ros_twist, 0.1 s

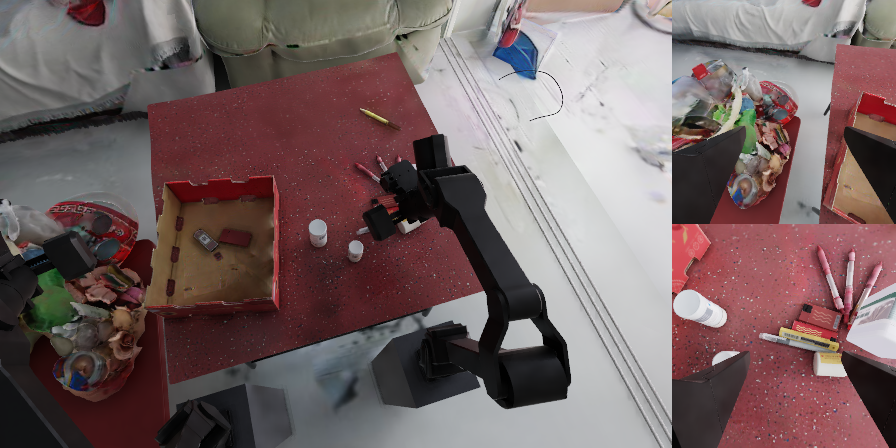R 303 -230 126, 43 17 -89, 27 -96 -6, 80. L 304 384 286, 72 24 -65, 25 -97 -8, 86. Camera -8 -15 802, 42 -12 -90, -28 -96 -1

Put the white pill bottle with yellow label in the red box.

right_twist: {linear: {x: -0.044, y: -0.181, z: -0.109}, angular: {x: -0.16, y: -0.06, z: -0.14}}
right_gripper: {position: 0.081}
left_twist: {linear: {x: 0.000, y: 0.000, z: 0.000}, angular: {x: 0.00, y: 0.00, z: 0.00}}
left_gripper: {position: 0.086}
